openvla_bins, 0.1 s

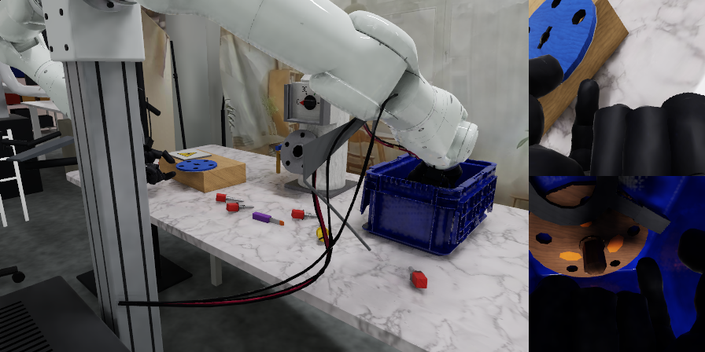R 366 38 905, -52 59 61, -81 -12 -57, 25, tips -15 -140 196, -4 -166 189, -30 -138 94, -13 -136 83, 2 -128 80. L -278 -25 1118, 87 -15 47, 1 96 29, 23, tips -31 151 184, -21 171 180, -29 139 86, -18 136 76, 1 130 70. Camera 371, 0 -96 -29

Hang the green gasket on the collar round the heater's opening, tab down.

129 109 122 129 127 127 77 128 128 128 128 128 128 128 128 128 128 128 128 128 128 128 128 128 128 128 128 128 71 128 128 128 128 128 128 128 128 128 128 128 128 128 128 128
